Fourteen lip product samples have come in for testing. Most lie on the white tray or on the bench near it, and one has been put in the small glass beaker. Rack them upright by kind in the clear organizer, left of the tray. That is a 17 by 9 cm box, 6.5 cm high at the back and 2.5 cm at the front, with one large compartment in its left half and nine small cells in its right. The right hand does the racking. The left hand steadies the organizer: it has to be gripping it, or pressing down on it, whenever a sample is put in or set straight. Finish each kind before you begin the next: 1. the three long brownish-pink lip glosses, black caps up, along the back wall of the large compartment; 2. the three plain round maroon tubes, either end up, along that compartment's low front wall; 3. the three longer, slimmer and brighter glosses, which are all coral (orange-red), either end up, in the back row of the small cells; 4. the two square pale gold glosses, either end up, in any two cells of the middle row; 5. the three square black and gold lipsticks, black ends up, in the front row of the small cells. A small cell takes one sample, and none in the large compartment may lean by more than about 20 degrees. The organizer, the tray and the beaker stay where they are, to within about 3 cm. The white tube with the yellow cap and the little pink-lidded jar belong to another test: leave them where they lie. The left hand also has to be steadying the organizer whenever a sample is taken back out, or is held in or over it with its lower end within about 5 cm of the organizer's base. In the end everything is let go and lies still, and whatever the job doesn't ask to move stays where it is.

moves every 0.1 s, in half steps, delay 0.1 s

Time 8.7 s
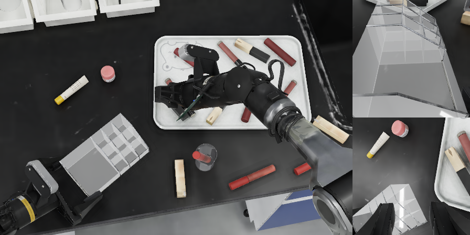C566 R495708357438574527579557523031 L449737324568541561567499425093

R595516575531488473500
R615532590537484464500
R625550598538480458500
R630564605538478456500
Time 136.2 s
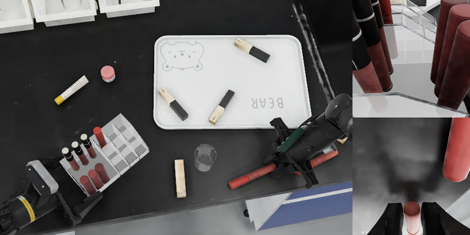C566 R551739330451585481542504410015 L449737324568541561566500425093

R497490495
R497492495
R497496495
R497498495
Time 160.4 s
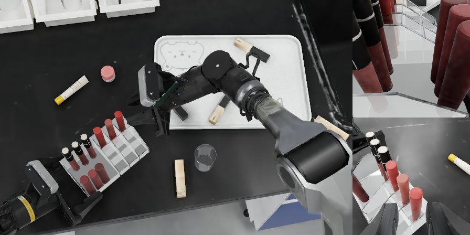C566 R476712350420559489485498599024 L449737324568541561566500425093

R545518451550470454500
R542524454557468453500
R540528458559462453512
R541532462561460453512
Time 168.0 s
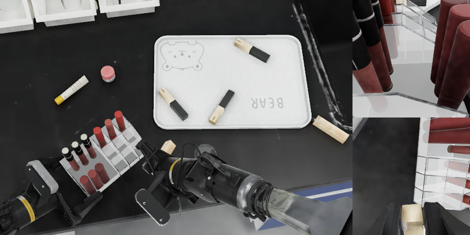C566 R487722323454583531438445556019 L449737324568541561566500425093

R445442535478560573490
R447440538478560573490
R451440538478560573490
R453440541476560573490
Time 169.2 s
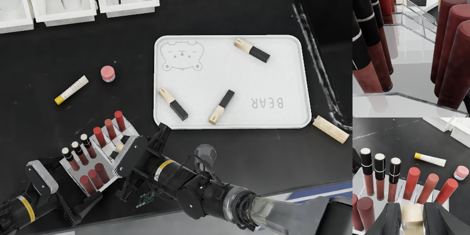C566 R470712331432547556555482582019 L449737324568541561566500425093

R469436529497534556490
R473436528502526547490
R480438523508516536490
R485442520512512526490
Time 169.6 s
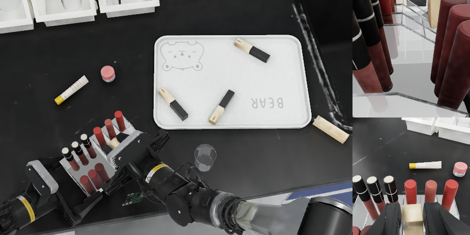C566 R467711333434539564569501572019 L449737324568541561566500425093

R487444518513508520490
R485444516515506519490
R487444516515506519490
R487444516515506519490
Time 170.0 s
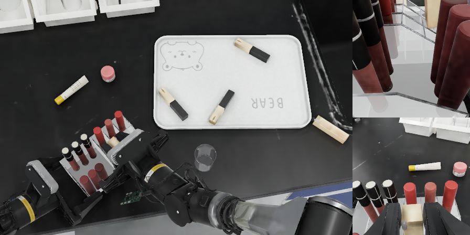C566 R466710334434538565571504570019 L449737324568541561566500425093

R490450512513506516490
R494464509510504512490
R497478506507502507490
R499488504
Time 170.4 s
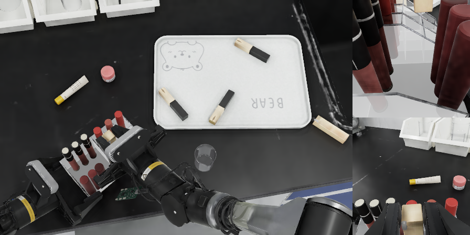C566 R465705335433530568572505569019 L449737324568541561566500425093

R500494502
hold
hold
hold
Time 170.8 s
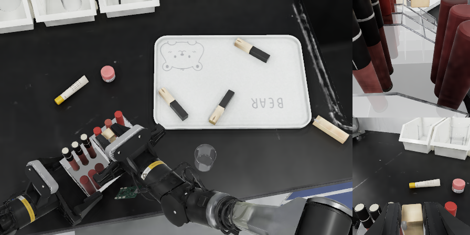C566 R464704336433529568572505569019 L449737324568541561566500425093

hold
R497502504496498501490
R494506509493498503490
R494514509494498501490
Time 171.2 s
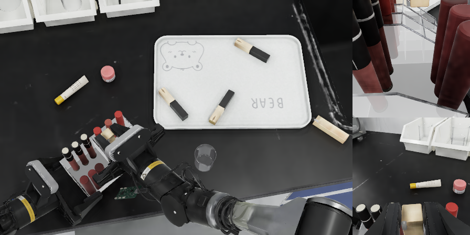C566 R464704336432528568572506569019 L449737324568541561566500425093

R499524508494498499490
R502524502494498497490
R504516503
R504512503
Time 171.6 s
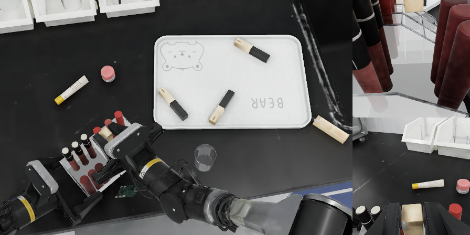C566 R463705337431528567571508570019 L449737324568541561566500425093

R506512503496502497504
R506512503496502497490
R506512503496502497493
R506510503496502497493
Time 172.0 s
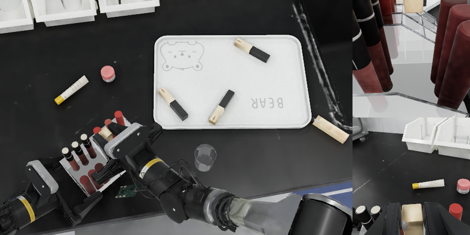C566 R463705337431528567571508570019 L449737324568541561566500425093

R506508501496502497493
R504506501
R502504500
hold
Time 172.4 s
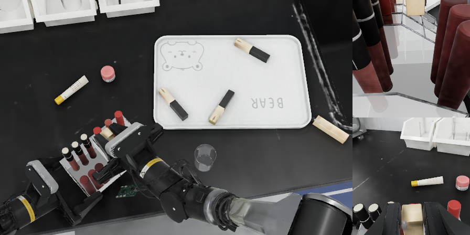C566 R463706337432530567572509569019 L449737324568541561566500425093

hold
hold
R498510500
R496520501498498498490
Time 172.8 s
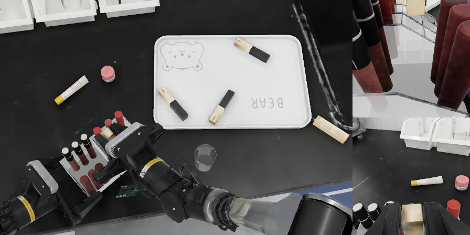C566 R464706337432530567572508569019 L449737324568541561566500425093

R491526505499500496490
R487526508
R487526506
R489524502500500500490
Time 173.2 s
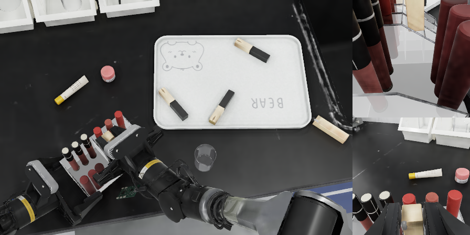C566 R463712337433534566572507569019 L449737324568541561566500425093

R494528497
R499532494503498505490
R499534494505498509490
R501536494505498509490
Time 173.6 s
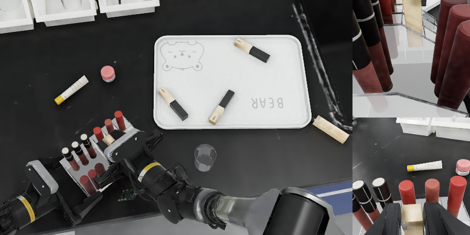C566 R463718338434535566572507569019 L449737324568541561566500425093

R501526496505498509490
R501516496505498509490
R500504498503500507490
hold
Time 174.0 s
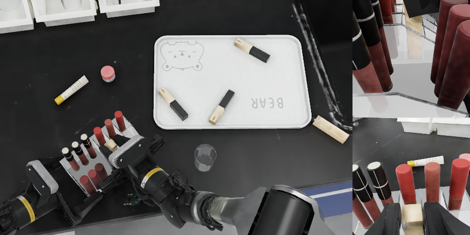C566 R463723337432531566571508570019 L449737324568541561566500425093

hold
hold
hold
hold
hold
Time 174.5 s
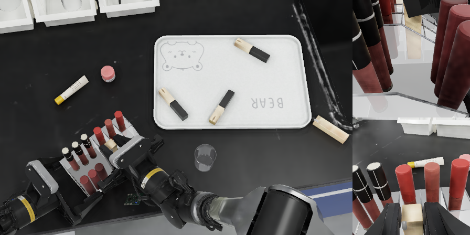C566 R463723337432530567571508569019 L449737324568541561566500425093

R502502498500500500504
R500502498500500500490
R500502498500500500493
R500500498500500500511
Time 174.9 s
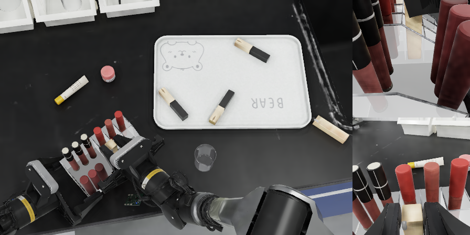C566 R463723337432530567571508569019 L449737324568541561566500425093

R500500498500500500510
R500500500500500500507
R498496500
R498494500
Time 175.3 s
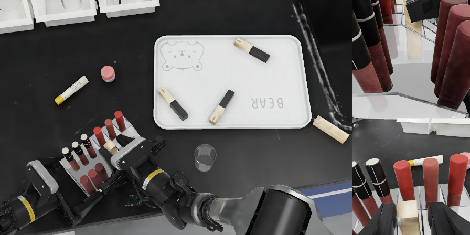C566 R464724337432531567572508569028 L449737324568541561566500425093

R498494500
R505482495
R510470488
R519458483500500500500
R523450482498500498500
R534460490497498491500
R545472497496498487500
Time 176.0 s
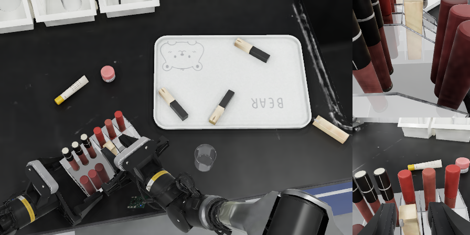C566 R466718335432530567571508569028 L449737324568541561566500425093

R569484510495498479500
R588490519495498471500
R615496525492498462508
R637502531492498454508
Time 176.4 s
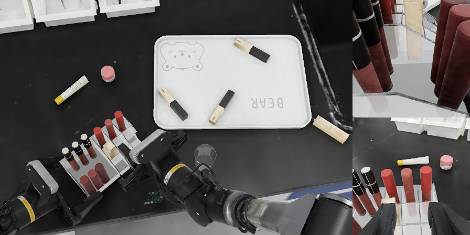C566 R478714336435539565572504569030 L449737324568541561566500425093

R654512534488500449500
R660520535485500447500
R662528535481500446500
R665534534479500446500
